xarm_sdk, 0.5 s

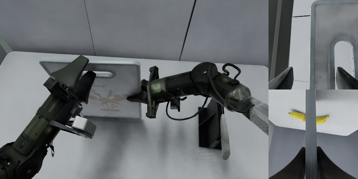R 349 50 201, 9 81 -58, -99 -1 -15, 11. L 302 140 361, 87 -42 24, 24 -4 -97, 56. Camera 18 8 710, 57 6 -82, 10 -99 0
right.set_servo_cartesian([349.4, 50.5, 201.0, -165.1, 53.3, -77.7])
right.set_gripper_position(90)
left.set_servo_cartesian([301.9, 140.4, 361.5, -76.1, 3.8, -115.0])
left.set_gripper_position(478)

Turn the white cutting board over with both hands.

right.set_servo_cartesian([351.4, 50.3, 203.3, -165.6, 54.0, -79.2])
right.set_gripper_position(0)
left.set_servo_cartesian([266.3, 145.7, 361.6, -76.1, 3.2, -114.8])
left.set_gripper_position(475)
